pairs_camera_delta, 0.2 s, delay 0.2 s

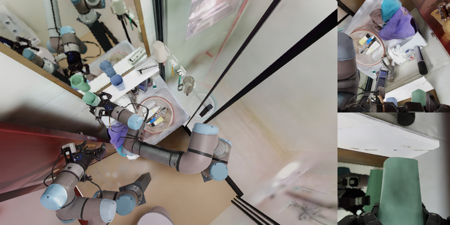R -430 -74 939, -88 -41 25, -46 87 -18, 63. L -363 148 835, 8 -48 87, -99 -12 3, 87. Camera 1459, 0 -21 -98

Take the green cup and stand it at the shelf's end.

R: position x=-6 y=+2 z=+23 rotation rx=+0.2 ry=+0.1 rz=+0.1 grip=-40 | L: position x=-2 y=+3 z=-1 rotation rx=-0.7 ry=-0.2 rz=-0.1 grip=+1
